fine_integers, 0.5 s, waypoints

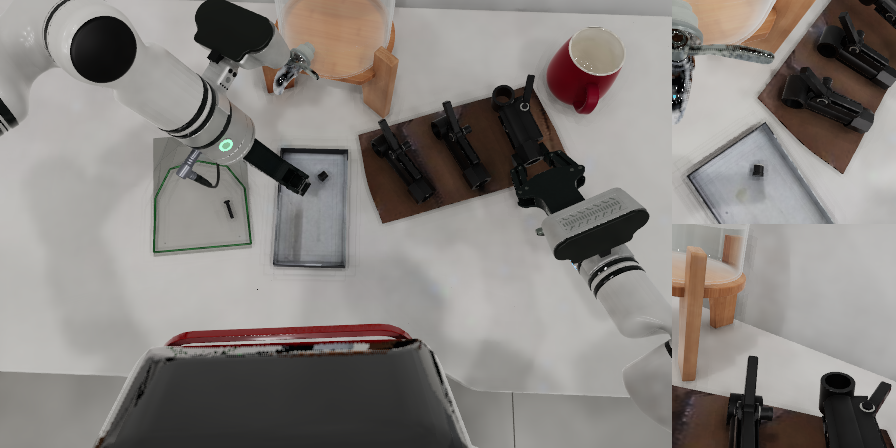R 420 -283 56, 87 20 -45, 32 -92 21, 30. L 355 26 137, -3 -43 -90, -60 -72 36, 2. Camera 105 -15 796, 29 0 -96, -1 -100 0
41986,-28298,5638,25984,6169,16379,2989,35543,2607,13746,25682,-8603,1575,225

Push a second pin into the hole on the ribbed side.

43230,-28907,3489,26165,5650,16089,0,35550,2634,13739,25695,-8605,1580,188
